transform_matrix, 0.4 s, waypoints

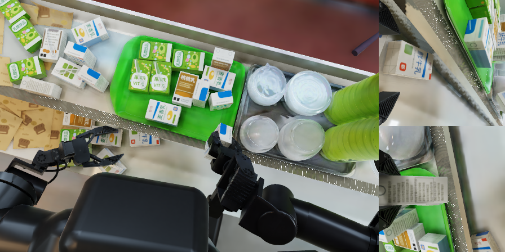R 267 -118 247, 51 17 -85, 10 96 25, 38. L 186 204 62, 46 -77 -43, -86 -51 0, 81. Camera 165 -42 1144, 12 3 -99, 25 -97 0
right matrix: -0.856 0.099 0.507 0.267 0.210 0.964 0.166 -0.118 -0.472 0.248 -0.846 0.247; gripper: 0.038
left matrix: 0.222 -0.860 0.460 0.186 -0.374 -0.511 -0.774 0.204 0.901 0.000 -0.434 0.062; gripper: 0.081

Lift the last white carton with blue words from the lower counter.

right matrix: -0.610 -0.235 0.757 0.292 -0.044 0.964 0.264 -0.106 -0.791 0.128 -0.598 0.255; gripper: 0.027
left matrix: 0.222 -0.860 0.459 0.187 -0.375 -0.510 -0.774 0.204 0.900 0.000 -0.436 0.062; gripper: 0.082
